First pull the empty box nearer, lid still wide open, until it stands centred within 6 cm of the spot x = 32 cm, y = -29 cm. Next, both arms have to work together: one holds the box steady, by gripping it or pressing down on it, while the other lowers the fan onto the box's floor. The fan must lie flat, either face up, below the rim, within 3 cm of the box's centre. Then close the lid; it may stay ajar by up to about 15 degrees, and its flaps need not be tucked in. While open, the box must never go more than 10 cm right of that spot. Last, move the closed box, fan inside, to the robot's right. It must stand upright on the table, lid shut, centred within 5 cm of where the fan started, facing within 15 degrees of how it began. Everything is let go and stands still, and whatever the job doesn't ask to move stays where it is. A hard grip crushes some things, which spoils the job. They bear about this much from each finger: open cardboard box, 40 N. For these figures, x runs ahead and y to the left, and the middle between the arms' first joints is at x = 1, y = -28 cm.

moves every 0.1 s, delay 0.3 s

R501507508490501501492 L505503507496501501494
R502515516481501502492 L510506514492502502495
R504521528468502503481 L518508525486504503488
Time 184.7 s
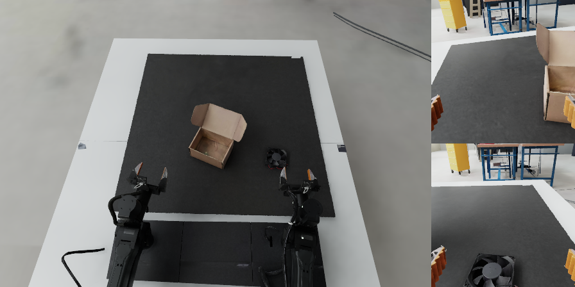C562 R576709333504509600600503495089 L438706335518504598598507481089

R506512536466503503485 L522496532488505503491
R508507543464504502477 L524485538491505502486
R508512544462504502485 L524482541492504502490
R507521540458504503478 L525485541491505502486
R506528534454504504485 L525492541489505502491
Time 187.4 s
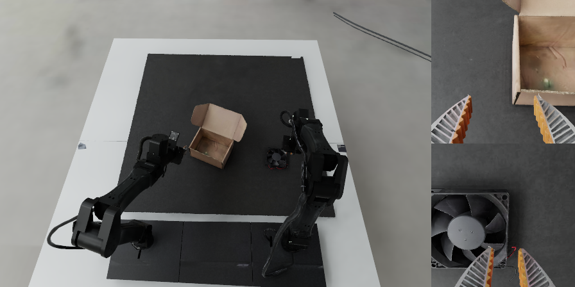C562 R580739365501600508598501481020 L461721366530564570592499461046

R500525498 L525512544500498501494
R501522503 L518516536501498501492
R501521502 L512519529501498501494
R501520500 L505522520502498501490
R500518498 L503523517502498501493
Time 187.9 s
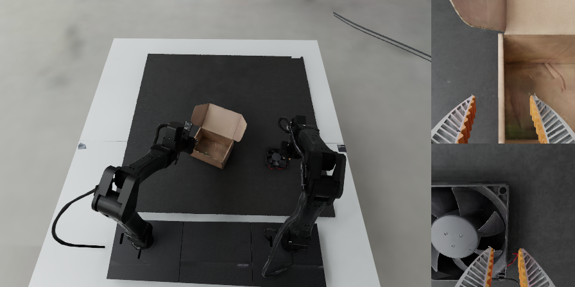C562 R580747363501600508598501481020 L472729381531569565591498459038

R500513497 L502517514503498500493
R500510496 L502511513504498500500
R500509495 L501503511505498500487
R500509494 L500498509505498500489
R500509494 L499497507504498500494
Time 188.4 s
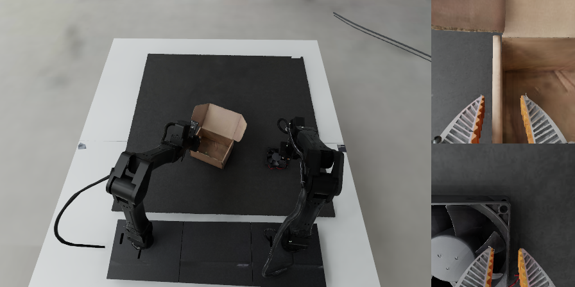C562 R580751364501600509598501481020 L474739385530571563591498459026

R500507495 L498497506503498500500
R500504497 L498498505
R501502499 L498499504
R500502498500501500480 L498500503502499501491
R500502497499501500480 L499501502501499501491
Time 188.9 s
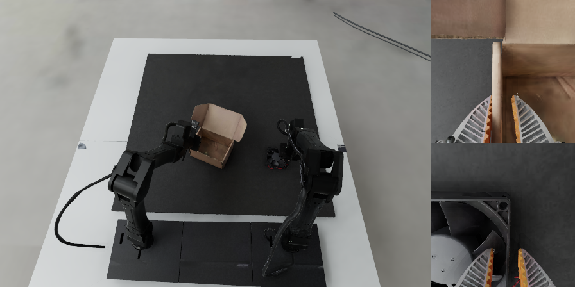C562 R580752363501600508598501481020 L475739387530569565591498460015

R501500499500501500494
hold
hold
hold
R499489497 L501500495500499500506
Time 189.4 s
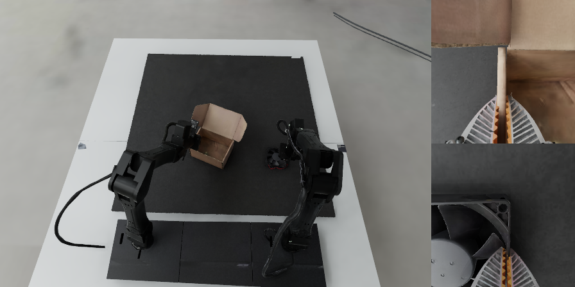C562 R580753363501600509598501480004 L475738388530568567592499461006

R499479495 L503498489
R497461493 L505498480500497500500
R495445490 L507499471499496500500
R485435483505500500498 L510499463498496500500
R476433476509501499498 L511500460498497500500
R465442458511502499498 L509499461498497500500
R459455444509503499498 L507499462497497500500
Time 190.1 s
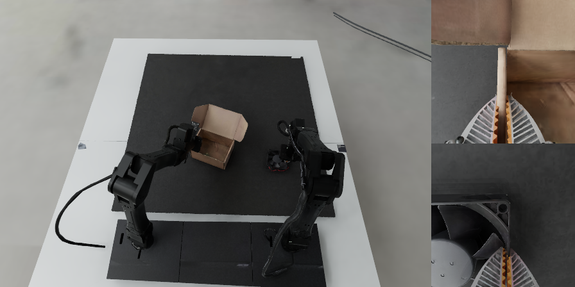C562 R579742358502600506598499479004 L477738382525567570594500467006

R458463442509504499498 L506499462497497500500
R458465447510506499498 L506499462497497500500
R456469463510507499498 L505499462497496500500
R454474475509508499498 L505499463498496500500
R451483494506508500498 L502499469498496500500
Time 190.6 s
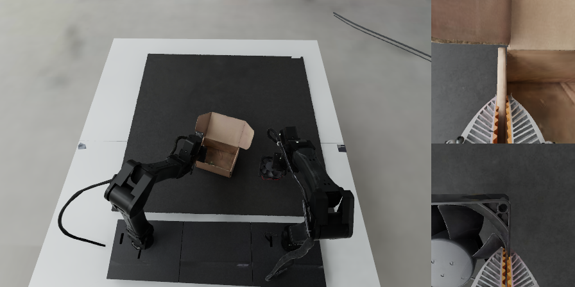C562 R563728338504599516598499481004 L481738371522567571596500471006

R448488509505508500498 L499499474498496501500
R444488525505508501498 L496501483498497501500
R439487535506507502498 L494504488498498500500
R437487537507506503498 L494504490
R437487536507505503498 L494502491
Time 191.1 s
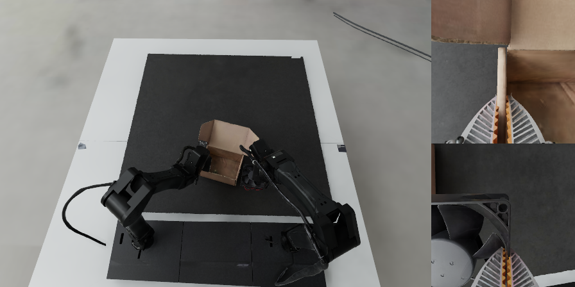C562 R540726332508598517598496479004 L485738362519567572597500475006

R448487530506505503498 L494502491
R459487524506504503498 L494502491497500501500
R478487515505504502498 L494502492497500501500
R489486509504502501498 L494502491497500501500
R494486506504501501498 L495502492497500501500
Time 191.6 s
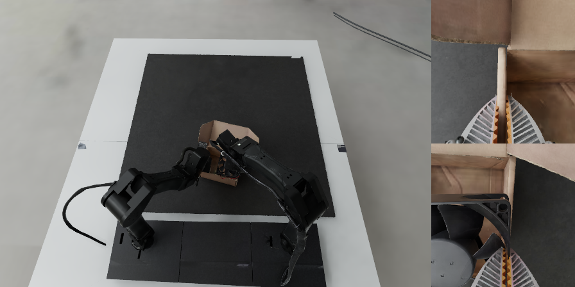C562 R520727343507598520597498476004 L484738362519566572597499475006

R495486506504501501498 L496503493
R494486506504500502498 L498502496
R494486507504500502498 L499502497
R494488506504500502498 L499502498
R497492504 L499502498
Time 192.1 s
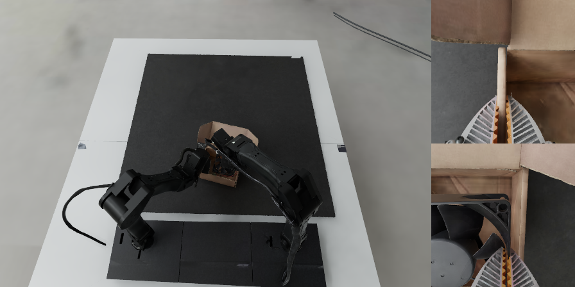C562 R519726343508598520596497474004 L483738360519567572597499476006

R499496501 L500502499
R500497500 L500502499
R500498501 L500502499
R500498501 L500502499
R499498501 L499502499
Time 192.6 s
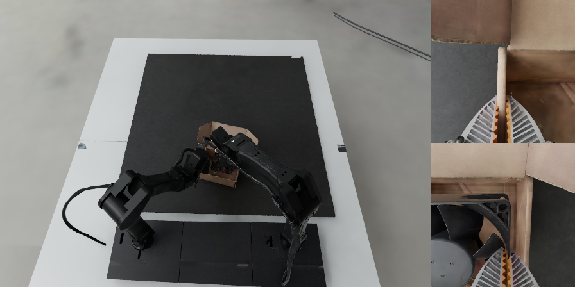C562 R517724345507597523596499474004 L483738360518568571597499476006

R499498500 L499502499
R499498501 L499502499
R499498501 L499502499
R499498501 L499502499
R499498501 L499502499
R500498500 L499502499
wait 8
R500507500496500501498
R500512500492500502498
R498522500487501503498
R497532500483501504498
R496546499485501502498
R494553496489499501498
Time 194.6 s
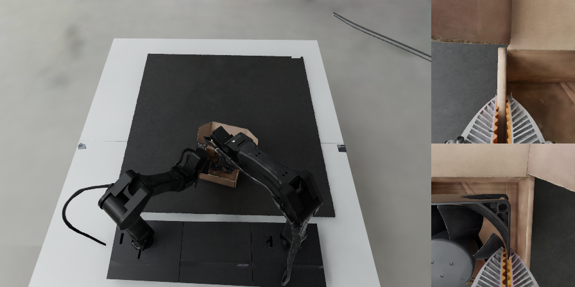C562 R517723345505598521596501473003 L483738360518568571597499476006

R491554495493499501498
R491556497495499501498
R490552498496499501498
R491547498496499501498
R493539498497499501498
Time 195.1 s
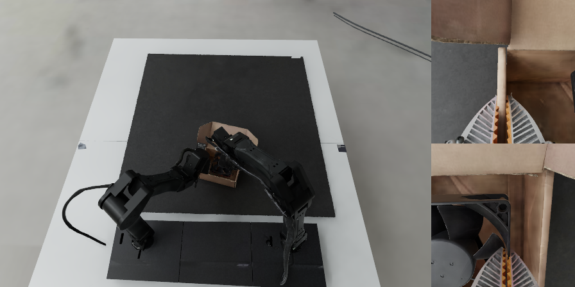C562 R516739345504599511596499471003 L483738360518568571597499476006

R495534498497500501498
R497530496497500500498
R499528495496500499498
R500524493495500499498
R501521492495500499498
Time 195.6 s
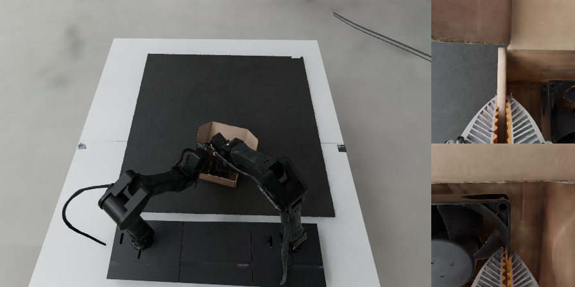C562 R513747346502599512596501472003 L483738360518568571597499476006

R502519491495500499514
R503519491495500498512
R503519490494500498509
R504519490494500498500
R504517490494499498500
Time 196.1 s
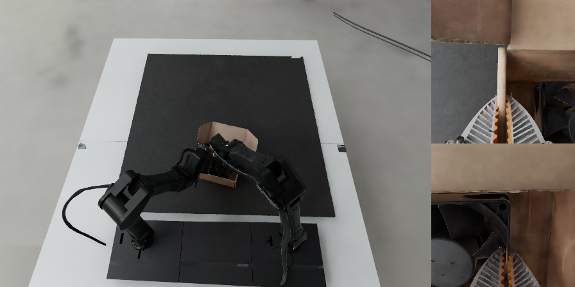C562 R512749348501599513596503472015 L483738360518568571597499476006

R503512492496499498500
R504501494496499498500 L500500501500500500534
R504493495497500498500 L500499501500500500534
R504479496497500498500 L502495504502499499520
R505465497497499498500 L505489508505499498500
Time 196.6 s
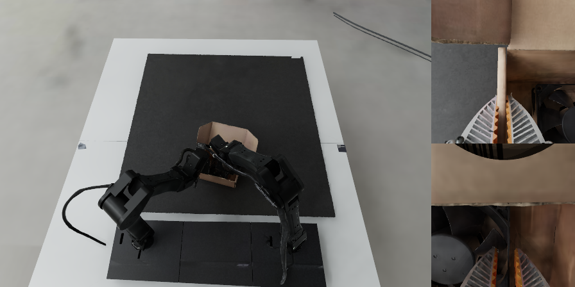C562 R513751347502599512596501472015 L482740358518570569597500474029

R506450499 L504488508504499498500
R505438502 L504488508504498498500
R506432502 L504481508504498498500
R507430501 L504474508504498498500
R509445490503499501500 L504462508505498497500
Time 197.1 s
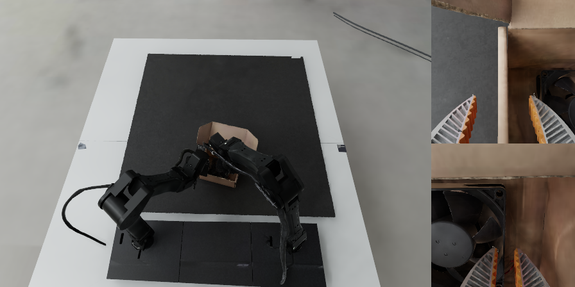C562 R513745345505600506596497472015 L482741358518571568597501474039

R511461480503499500500 L505450509506498496500
R513474473503499500500 L506448511507498495500
R511481470504499499500 L507453512507498496500
R506484471506500500500 L491468511501503488508
R504485473507501500500 L476477511497507480508
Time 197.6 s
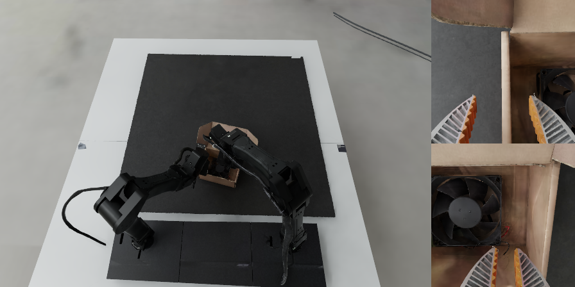C562 R515730341504600507596498472015 L482734357517572567597501474039

R491491475520501498518 L457480515492513467517
R479496478532502495518 L452482514488519458513
R467504484542502493530 L472489520484524453513
R460507497548504494521 L494495523481527451506
R462512518551507496534 L523505535476527452500
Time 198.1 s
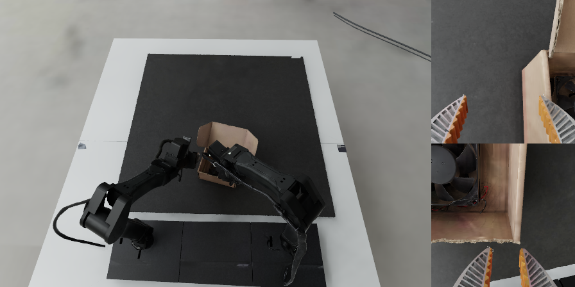C562 R513732322511597520598493479036 L461731363539573556592470475061

R464519531552508496524 L535509543473524454500
R471518538548508497528 L539511547470520456500
R474512540545506499516 L536514547467517457500
R482498538533504503509 L539508532472512466500
R487489537524503506500 L544501517477508474500
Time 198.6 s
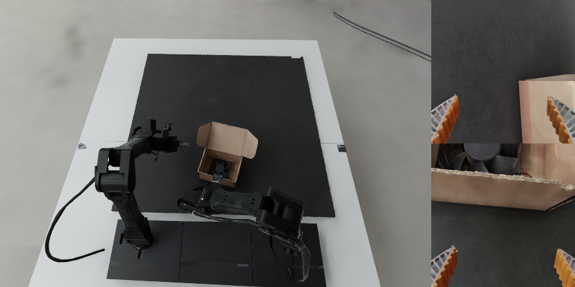C562 R501745321522577560597490478082 L464741379580556520560423478065

R490482532516502507500 L552489500485505483500
R495485527511501505500 L560488499491503490500
R499487520508501501500 L562490501496501493500
R500488514507500500500 L559490506499499495500
R499488511506500500500 L546489512503498498500
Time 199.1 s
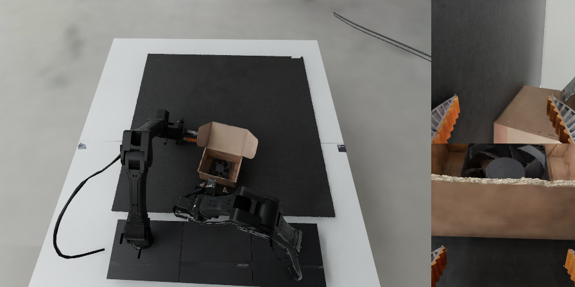C562 R497749329521562576597498474090 L480747387594534498533406496065

R500488510506500499500 L537489514504497500500
R501488509505501499500 L521489515504496501460
R502488509505501499500 L509489515504496500460
R501490508504501499500 L503489514504496500460
R500491506503500500500 L502489511505497499474
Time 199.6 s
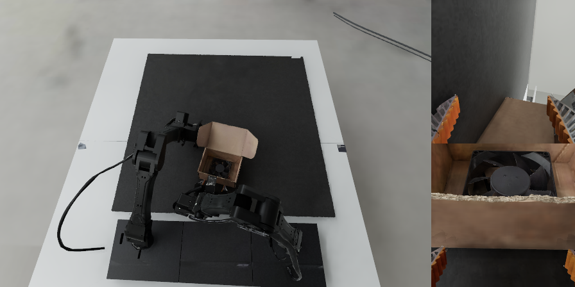C562 R497748331521560577597499474090 L498748385595530494530405499047

R499493504 L502489510505498499485
R497494502 L502488510505498499500
R497495501 L502487510505499499500
R497496501 L502488508505499499500
R497496500 L501489506504500499500
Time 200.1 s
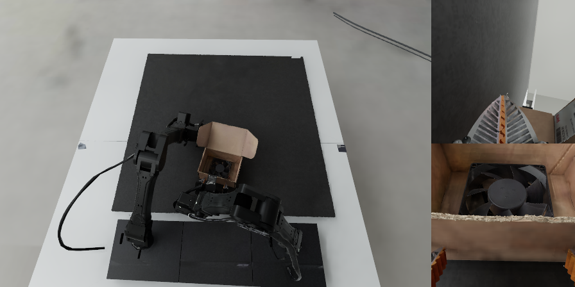C562 R498747333522557579597498474090 L498748387595530497530405500000

R497496500 L501489505503500500500
R498497500 L501491504
L501494502
hold
L499503497
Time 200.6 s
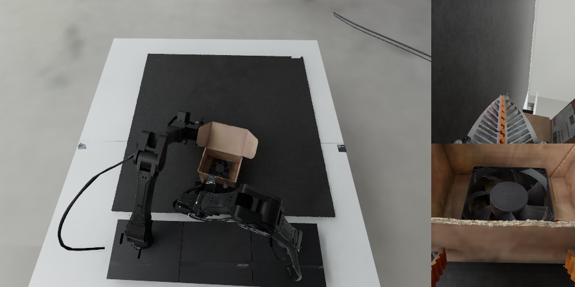C562 R497746333522557579597499474090 L499745389596530499530405497000

L499504497
L499503498
L500503498
L500502499
L500502499
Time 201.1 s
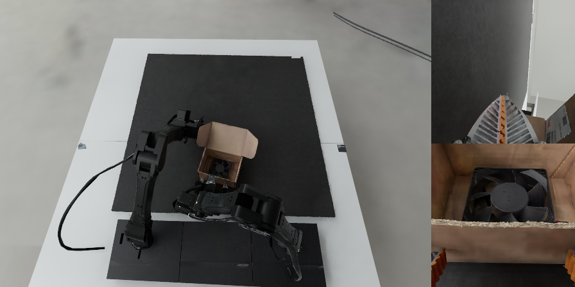C562 R497746333522557579597499474090 L499745389595530498530405498000

hold
L501490502501500502500
L502477505502501504500
L503458506505501506500
L503441506508502507500
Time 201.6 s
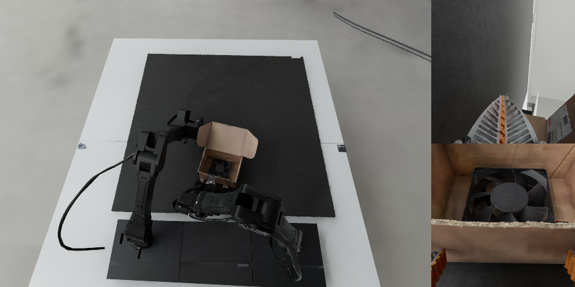C562 R497746333522557579597499474090 L499745388595530498530405498000

L501437493512505506500
L498442481515507504500
L495457466521510503500
L493467457526513502500
L492476450531515501500
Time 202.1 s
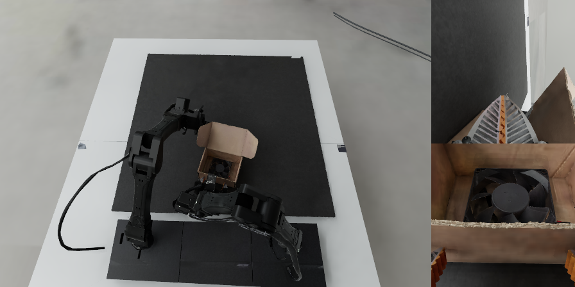C562 R497746333521557579597499474090 L498724391593536501536408484000

L491480448534517500500
L491489445537517500500
L491495446539518499500
L491507447540516499500
L492513451541515499500
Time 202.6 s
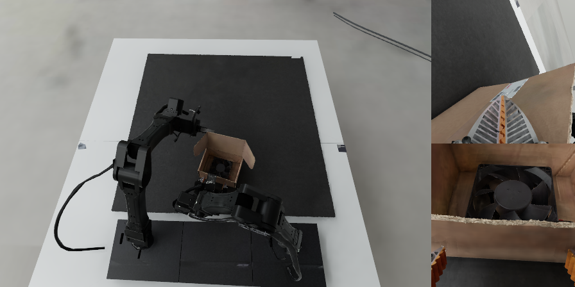C562 R497746333521557579597500474090 L493712370592539500532424443000

L493524457542512499500
L495529464543510500500
L498531474540508500500
L501529482537508500500
L503525492533506500500
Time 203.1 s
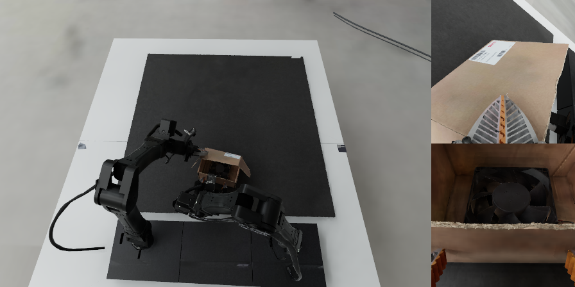C562 R497746333521558579597500474090 L488720350591540503523454414000

L502524498530505500500
L502519502524503500500
L502517502519503500500
L497507507512502500500
L491498510506501500500
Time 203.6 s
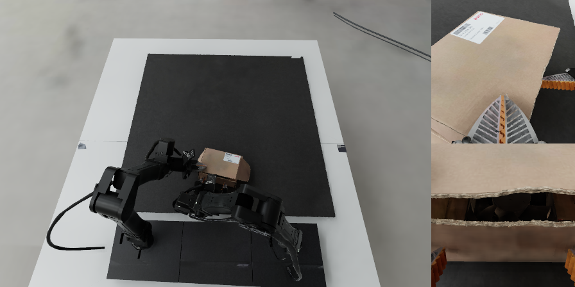C562 R497746333521558579597500475090 L487730343591539511516490402000

L475496521503500499500
L461496529501500497500
L459511525499502496500
L465531513495504496500
L483539496493506496500
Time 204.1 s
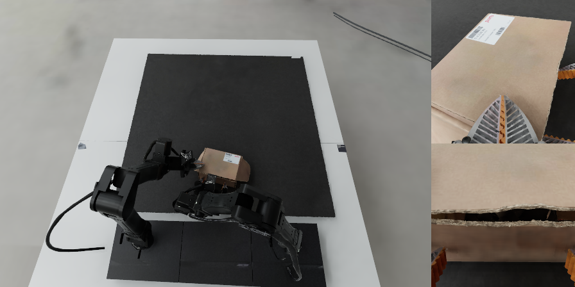C562 R497746333521558579597500475090 L481728351591538518518503402000

L495535490494506496500
L502519491497505496500
L503510494498503496500
L503505495497502496500
L502505495497502496500
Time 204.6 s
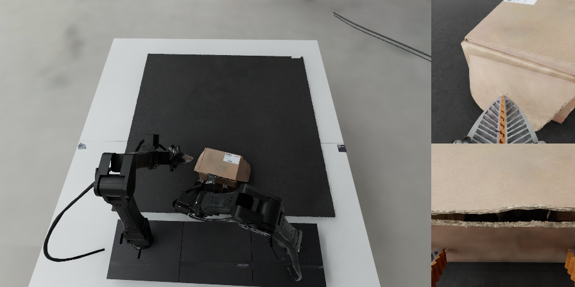C562 R497746333521558579597500474090 L471738356591538516517500401000

L502505495496502496500
L502506495496502496500
L502505496496501497500
L501503497498501498500
hold
